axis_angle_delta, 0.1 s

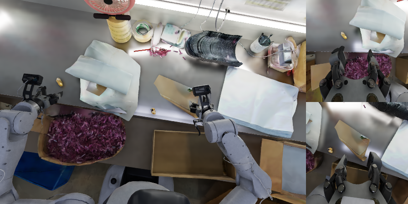R 512 -169 201, 57 21 -79, 35 -94 0, 63. L 433 497 205, 62 -3 -78, 6 -99 9, 63. Camera 300 59 1071, 19 -3 -98, 16 -98 6

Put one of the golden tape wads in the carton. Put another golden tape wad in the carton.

right position: -1.0 3.2 -1.6; rotation: -0.34 0.88 0.34 3.2; gripper: 6.3
left position: 1.4 1.0 -2.1; rotation: -0.12 0.62 0.78 5.7; gripper: 6.3
